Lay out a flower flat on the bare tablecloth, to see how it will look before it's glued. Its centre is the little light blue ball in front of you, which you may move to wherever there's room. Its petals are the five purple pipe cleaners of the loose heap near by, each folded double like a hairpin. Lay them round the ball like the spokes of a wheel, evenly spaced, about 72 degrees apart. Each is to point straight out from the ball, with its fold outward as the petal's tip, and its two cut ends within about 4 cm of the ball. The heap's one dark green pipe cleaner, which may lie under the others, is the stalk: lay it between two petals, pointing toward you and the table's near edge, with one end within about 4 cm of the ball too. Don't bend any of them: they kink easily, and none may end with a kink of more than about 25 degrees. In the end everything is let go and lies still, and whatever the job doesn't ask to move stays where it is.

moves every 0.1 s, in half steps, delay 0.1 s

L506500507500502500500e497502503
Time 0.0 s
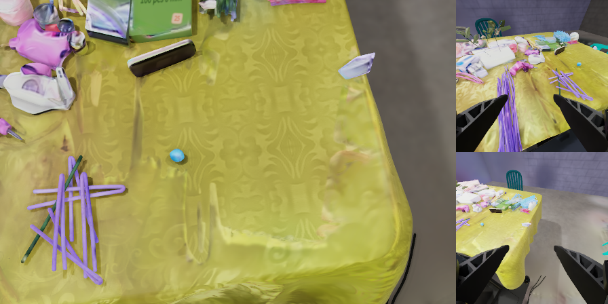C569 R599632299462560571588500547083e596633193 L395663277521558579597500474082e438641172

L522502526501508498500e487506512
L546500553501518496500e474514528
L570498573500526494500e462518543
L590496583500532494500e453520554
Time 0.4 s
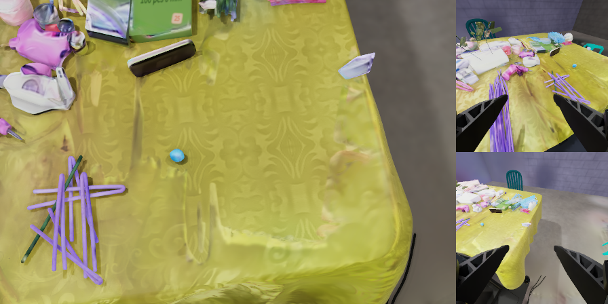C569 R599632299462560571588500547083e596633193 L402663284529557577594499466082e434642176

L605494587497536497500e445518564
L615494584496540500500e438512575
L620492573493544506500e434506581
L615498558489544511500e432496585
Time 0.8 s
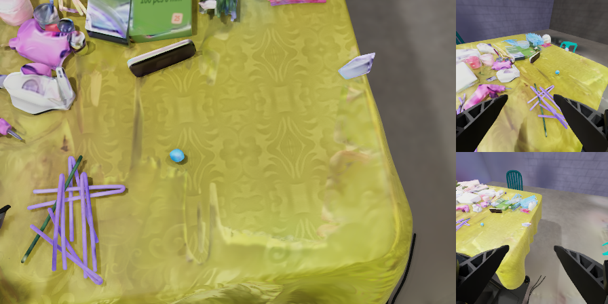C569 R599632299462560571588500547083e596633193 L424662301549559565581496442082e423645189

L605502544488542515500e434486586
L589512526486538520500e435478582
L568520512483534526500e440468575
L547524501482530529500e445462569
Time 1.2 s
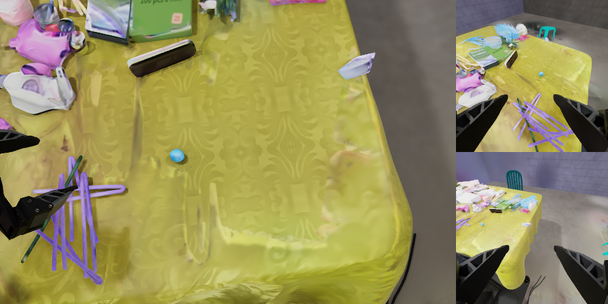C569 R599632299462560571588500547083e596633193 L444663309557570543562498421082e409642206

L526528493482524529500e450458560
L508528490485516528500e458456546
L494528489487512527500e465460535
L485524488489508523500e473466526
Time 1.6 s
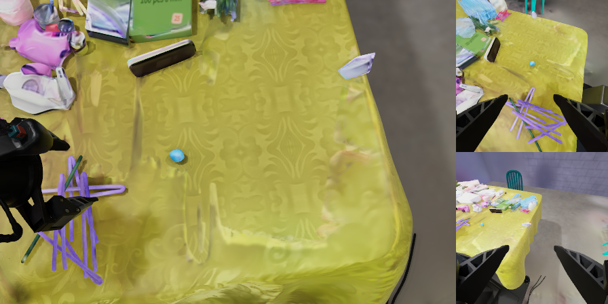C569 R599632299462560571588500547083e596633193 L449669307546585525549500413082e400634217

L485518490492504516500e480474518
L490510494494502509500e487484510
L494504498e496492505
hold
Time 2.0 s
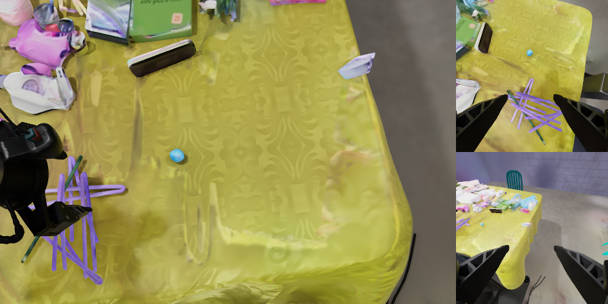C569 R599632299462560571588500547083e596633193 L447672305538591519546500411082e396629221

hold
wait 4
L504502501e501500503
L513506505500506500500e505504510
L528510511503514499500e508508523
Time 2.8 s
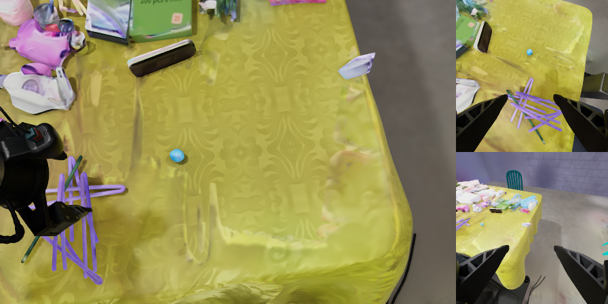C569 R599632299462560571588500547083e596633193 L447673305538591519545499411082e396629222

L544514515501520496500e511512532
L557518520501524496500e515512543
L567520522503530497500e520512553
L575522523505536498500e523508561
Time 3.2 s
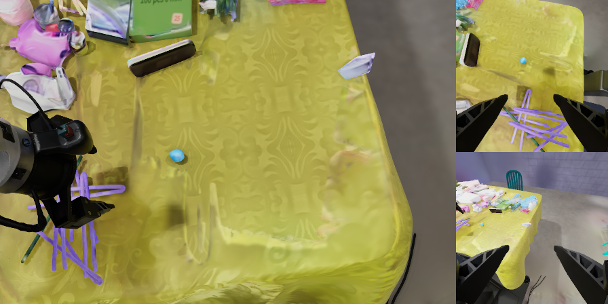C569 R599632299462560571588500547083e596633193 L457676308542590513531500405082e399631229

L579522523506540502500e524504570
L581522523507544505500e527496578
L578522520507548509500e530488583
L568524518507550514500e532480583
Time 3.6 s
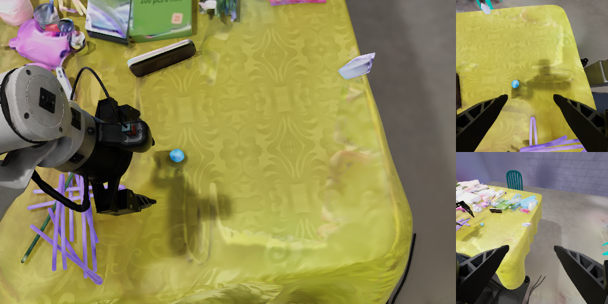C569 R599632299462560571588500547083e596633193 L473681312543590504501504400082e404631243

L557524518510550517500e532472582
L542524519511548521500e532464577
L528522522510548523500e533456575
L513518527509544525500e533452569
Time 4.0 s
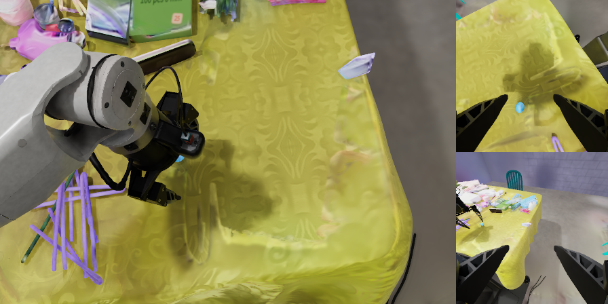C569 R599632299462560571588500547083e596633193 L484686316530595497465508407082e410625259

L495516530511540528500e530450559
L486514531511534528500e527452552
L479508531509528525500e524456542
L478504528506524522500e522462532
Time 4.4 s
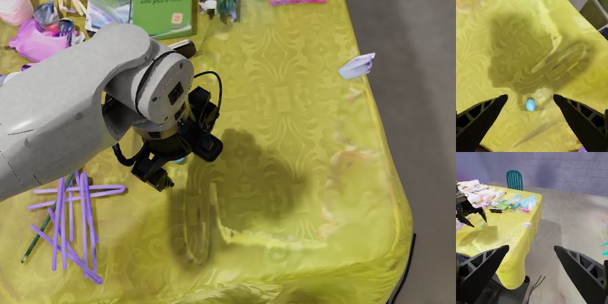C569 R599632299462560571588500547083e596633193 L483689321510599497440504420082e416616271

L480500522504516517500e516470524
L488500515503510510500e510482513
L495500507501504503500e504494506
hold
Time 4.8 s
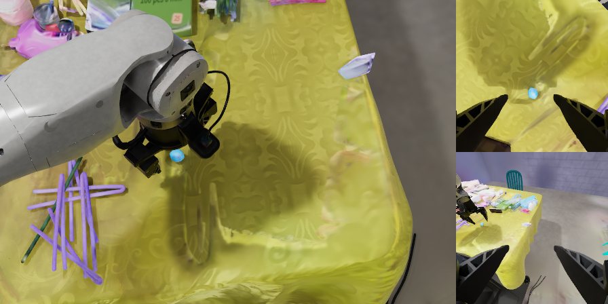C569 R599632299462560571588500547083e596633193 L479689325500600499432500427082e419610275

hold
hold
hold
L503502499500500500460
L501506498500500500460
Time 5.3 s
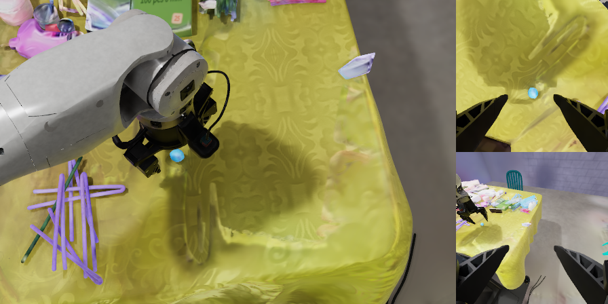C569 R599632299462560571588500547083e596633193 L479689325500600499432500427075e419610275

L499508497500500500470
L496508499500500500489e499476508
L496508499e498472510
L492504503
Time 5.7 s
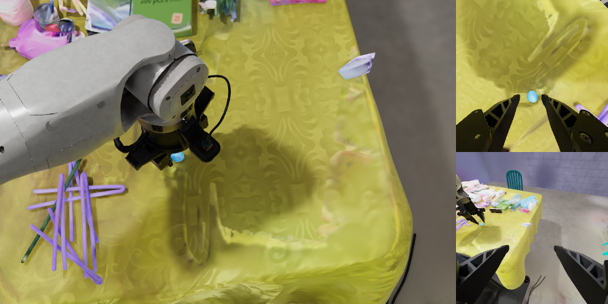C569 R599632299462560571588500547083e596633193 L480691324501600499431500427039e419609276

L496506499
L496508499
L496506499e500484504
L496508499e502480507
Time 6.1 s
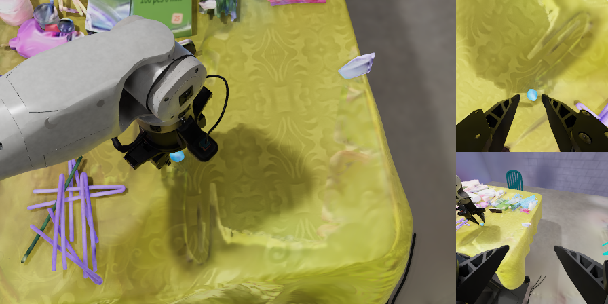C569 R599632299462560571588500547083e596633193 L479692324501600499431500427039e418607276

L497504503
L500506500
L500508500
L500506500
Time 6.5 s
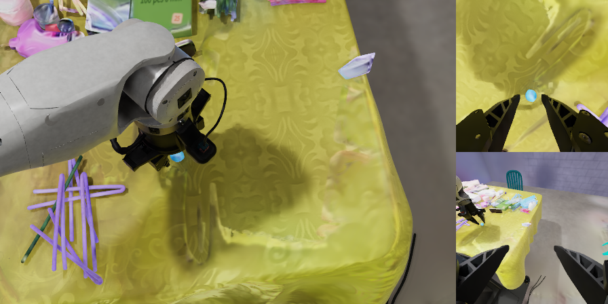C569 R599632299462560571588500547083e596633193 L479693325501600500431500427039e419605277

L501506498e504490506
L501508498e506488507
L499506502
L500506500
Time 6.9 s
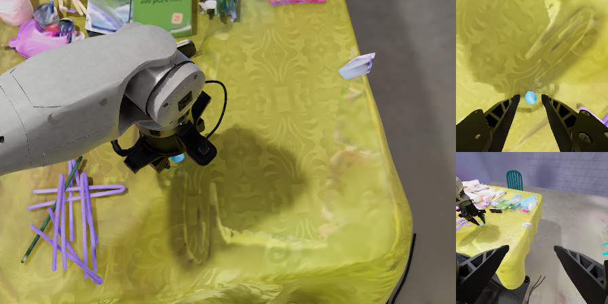C569 R599632299462560571588500547083e596633193 L479694324501600499431500427039e419604277

L500504500
L500506500
L501508498
L501510498
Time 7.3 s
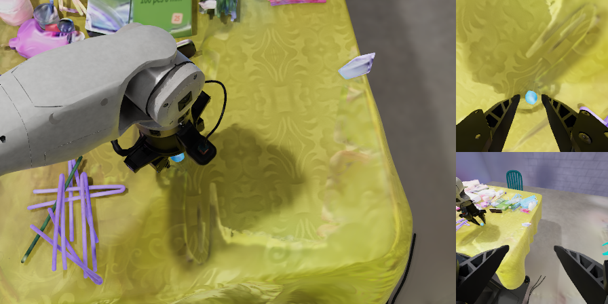C569 R599632299462560571588500547083e596633193 L479695325501600500432500427039e419604278

L501510498
L501508498e505492504
L501506498e505490504
L499504502
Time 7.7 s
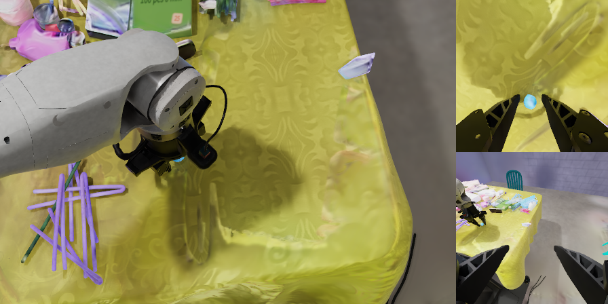C569 R599632299462560571588500547083e596633193 L479697324501600499432500427039e420604278

L500508500
L500508500
L500500500
hold
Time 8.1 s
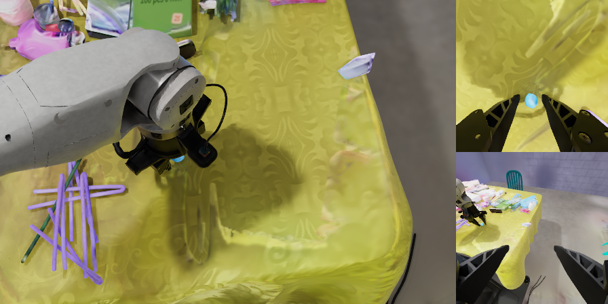C569 R599632299462560571588500547083e596633193 L479697325501600500432500427039e420603278

L500498500
hold
L499500497
L500498496
L500498496500502500476
L499498497500500500476
L498500499499500502486
hold
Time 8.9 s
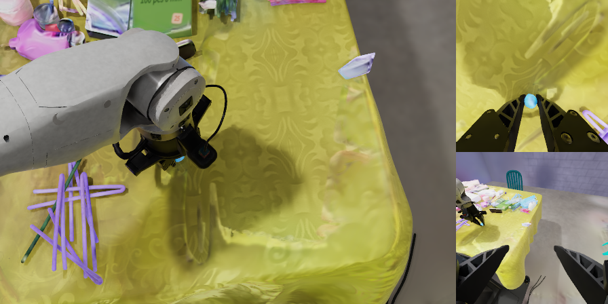C569 R599632299462560571588500547083e596633193 L479697324501600500431500427019e420603278

hold
hold
L500490500500500500506
L500480500
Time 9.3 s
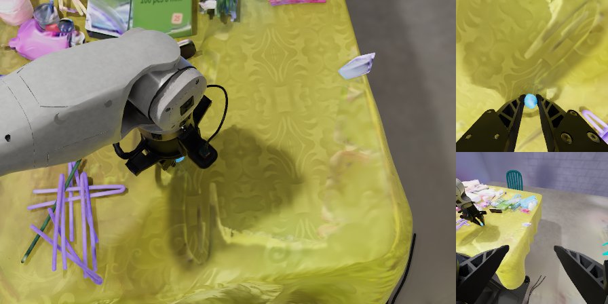C569 R599632299462560571588500547083e596633193 L479696324500600499431500427019e420603278

L519464505
L541454512
L533468509
L509490506
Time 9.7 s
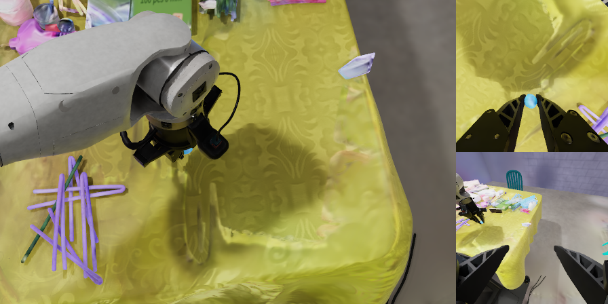C569 R599632299462560571588500547083e596633193 L483690325500600499431500428019e422600280

hold
hold
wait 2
L523510507e523502511
L572522520e573508529
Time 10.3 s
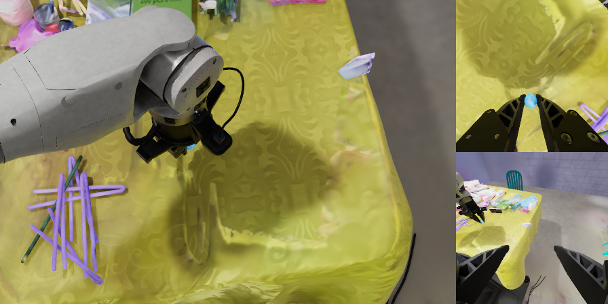C569 R599632299462560571588500547083e596633193 L484689326500600500431500427019e424600281

L585524525e584508531
L545514516e546504514
L503504508
hold
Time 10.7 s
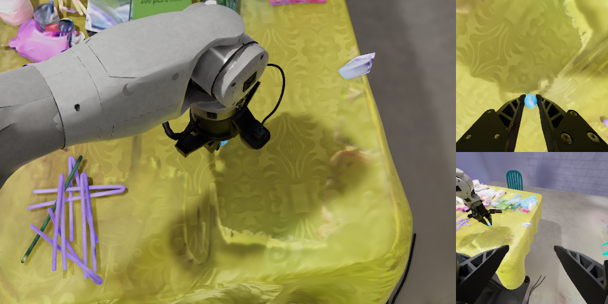C569 R599632299462560571588500547083e596633193 L496692329500600499431500428019e435601285

hold
hold
L500512500
L500524500
L500528500
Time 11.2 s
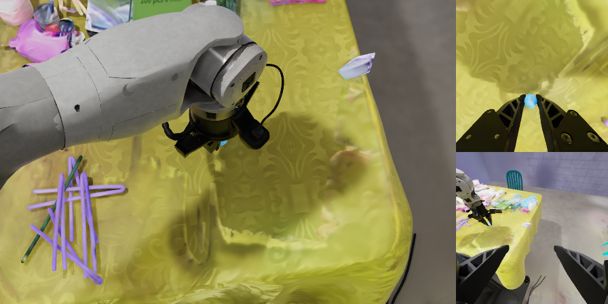C569 R599632299462560571588500547083e596633193 L495694329500600499431500427019e435601285

L502514501500500500516
L502504501500500500516
L502500501502500501511
hold
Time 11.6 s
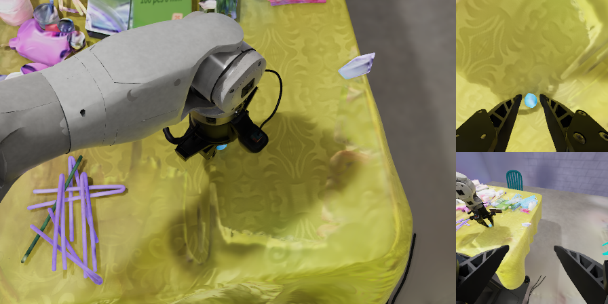C569 R599632299462560571588500547083e596633193 L495696329500600499432499427033e436603285

hold
hold
hold
L502490501
L500480500
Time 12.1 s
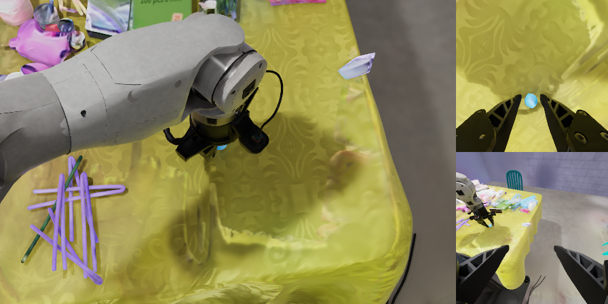C569 R599632299462560571588500547083e596633193 L495696329500600500432500427034e436603285

L496462499
L493452497
L473438487500516500491
L450428474500532500491
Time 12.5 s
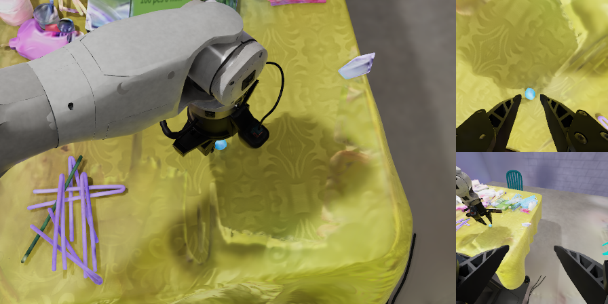C569 R599632299462560571588500547083e596633193 L494689328500600500430500429032e432598284

L445440472500530500495e435440479
L453458471500524500500e450448480
L455468473500520500500
L454468475500518500500
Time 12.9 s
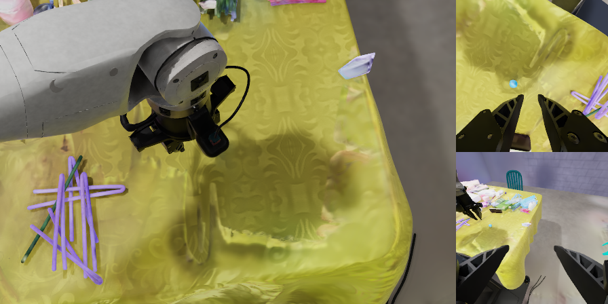C569 R599632299462560571588500547083e596633193 L484678323500600500418500443026e421589281

L474480485500512500500
L491492494
hold
hold
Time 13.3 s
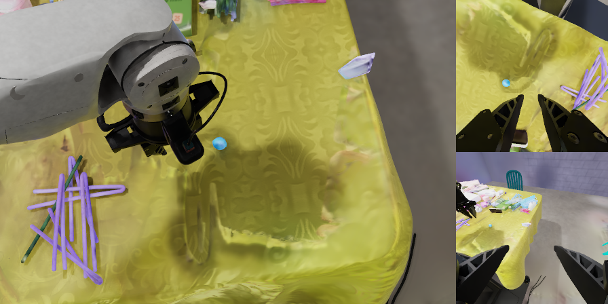C569 R599632299462560571588500547083e596633193 L479675320500600500414500449026e416586277

hold
L490502498500502500500e490502494
L463512490501510498500e466512478
L430526477501520496500e436522451
L405536458502528494500e415530428
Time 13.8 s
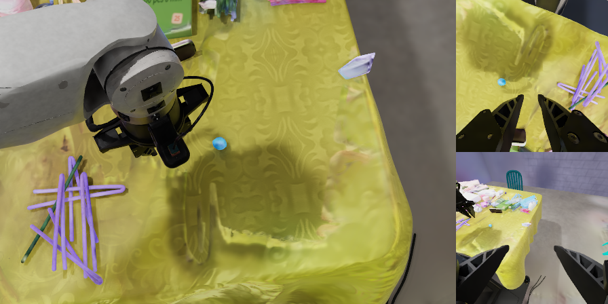C569 R599632299462560571588500547083e596633193 L474676320501600501411501454026e411587273

L393538438501532496500e408532406
L390536420500534500500e414528391
L396532409497534501500e427520385
L409524410497530501500e442512391
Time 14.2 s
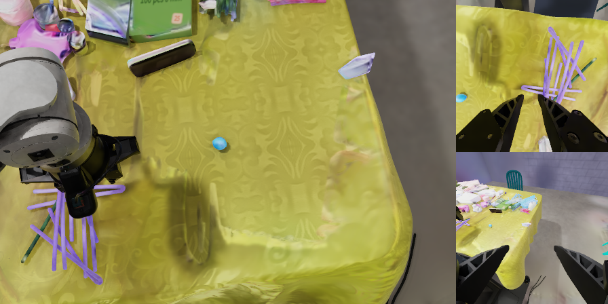C569 R599632299462560571588500547083e596633193 L451683307501600502403502476026e394593255

L429516423497524503500e461506409
L460508448497514503500e479502444
L489502479e493500480
L500500496
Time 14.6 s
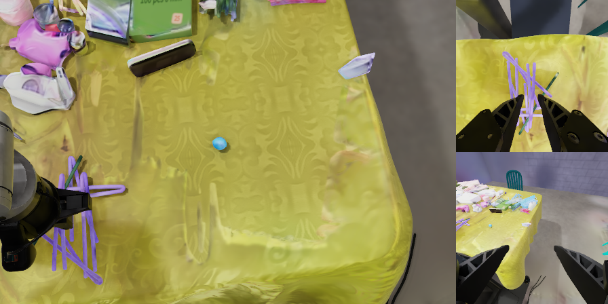C569 R599632299462560571588500547083e596633193 L438686295499600500400499490026e387594240

hold
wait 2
L501512498
L499524497
L498524495
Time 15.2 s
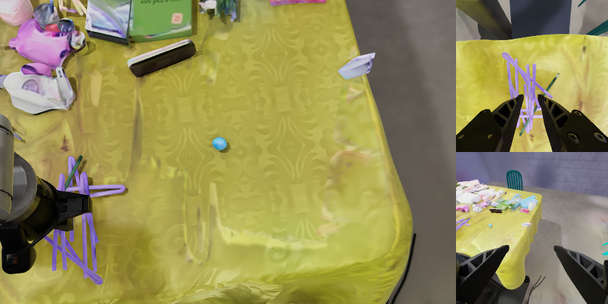C569 R599632299462560571588500547083e596633193 L438688294500600500400500491026e387595239

L498524499
L500526500
L500520500
L500512500
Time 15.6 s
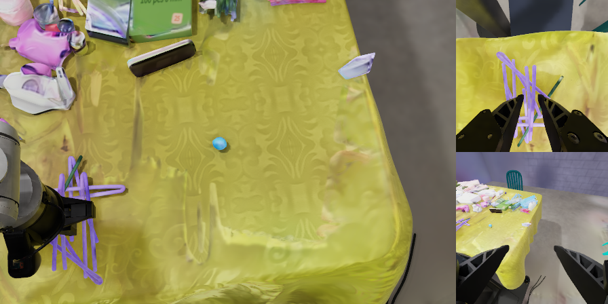C569 R599632299462560571588500547083e596633193 L438692294500600500400500491026e387596240

L499508502
L498506499500500500494
L500504500500500500494
L500502500500500500488
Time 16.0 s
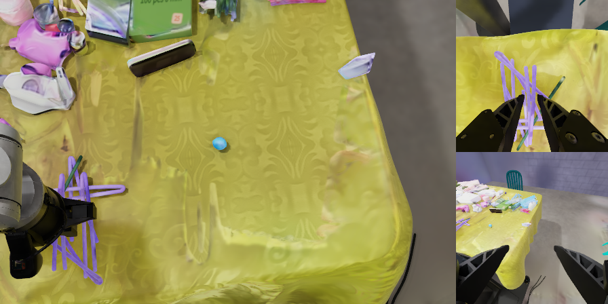C569 R599632299462560571588500547083e596633193 L438693294500600500400500491022e387596241

L500502500500500500489
L500502500500500500491
L498502499500500500493
L498500499500500500495
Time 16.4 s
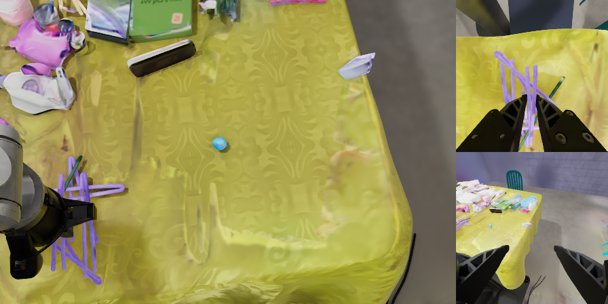C569 R599632299462560571588500547083e596633193 L438694294500600500400500491012e387597241

L500500500500498500495
L500490500500500500504
L500480500
L502458505
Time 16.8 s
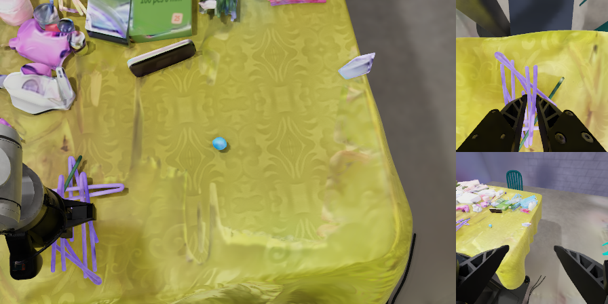C569 R599632299462560571588500547083e596633193 L438693293500600500400500491012e387596240

L506440507
L524428527503504499500
L543424545500506500500
L547438551502506501500
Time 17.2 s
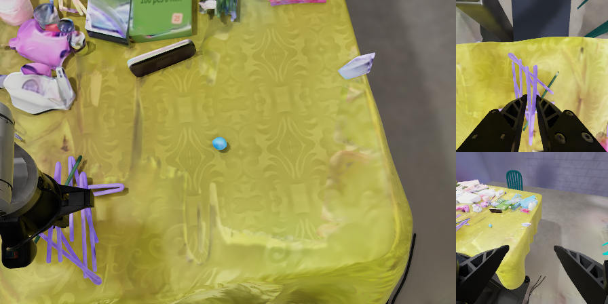C569 R599632299462560571588500547083e596633193 L441681296500600499400500492012e387593242

L537456547504504501500
L533466541502504501500
L535464542
L519478527e515476527
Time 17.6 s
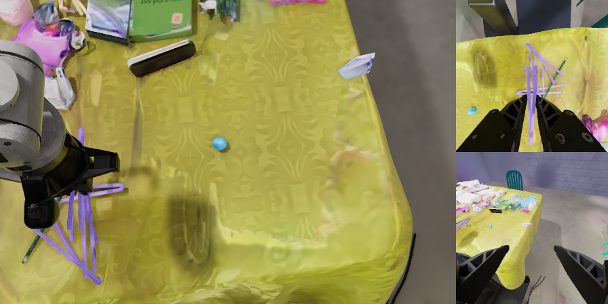C569 R599632299462560571588500547083e596633193 L450673305500600499400500496012e392591251

L504490512e506482511
L497498503
hold
hold
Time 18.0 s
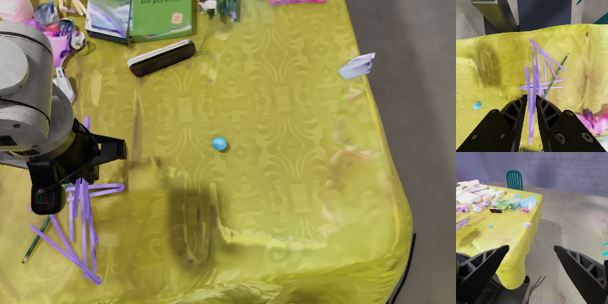C569 R599632299462560571588500547083e596633193 L451671307500600500400499496012e393588255

L503500503501502498500e501500503
L512508513500500496500e508500512
L523520528497500492500e518504526
L533530541496498488500e528506539
L540538550495498485500e534508546
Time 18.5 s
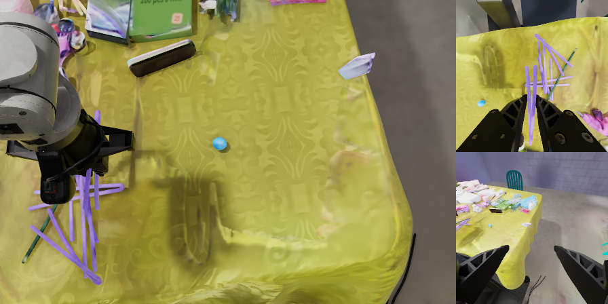C569 R599632299462560571588500547083e596633193 L455673311504600499400504496012e396588258

L546544557496498483500e542510551
L554546564496496483500e551512557
L555548567496496483500e559514558
L560546571498498482500e564516555
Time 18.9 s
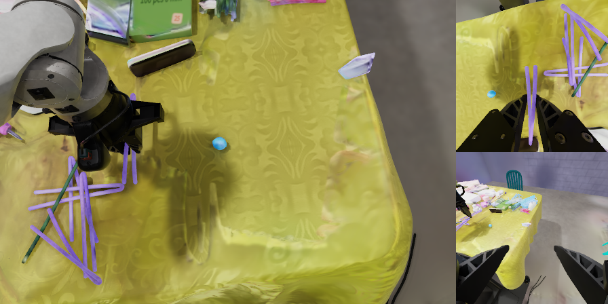C569 R599632299462560571588500547083e596633193 L467681323517598496402517495012e405590269

L559542573500496483500e568518551
L564534573501496481500e572518548
L561526569503498482500e570518541
L559520564504500484500e568518533
